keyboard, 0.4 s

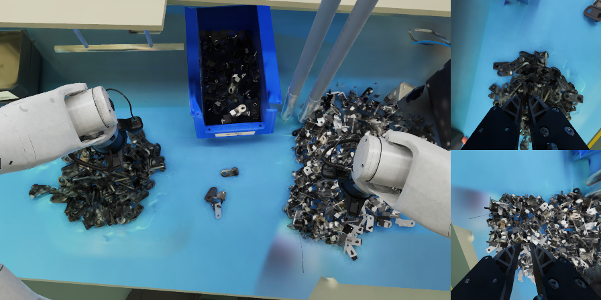R 277 833 152, 0 100 0, 24 0 97, 18. L -263 868 261, 0 100 1, 35 1 -94, 3. Camera 974, 0 96 29, 100 0 0

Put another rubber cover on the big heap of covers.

L> a13 f26 w9 x3
